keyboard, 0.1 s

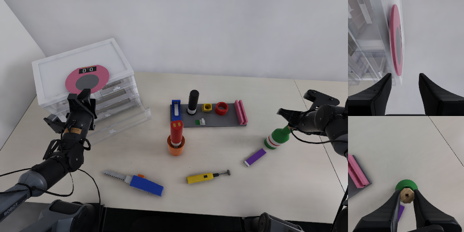R 436 522 293, 28 87 41, 83 0 -56, 19. L -281 447 351, -2 7 100, 5 -100 7, 41. Camera 709, 1 85 53, 100 -1 0

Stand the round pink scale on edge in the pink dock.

R> x19 L> a1 f1 w2 i1 q1 l1 x1
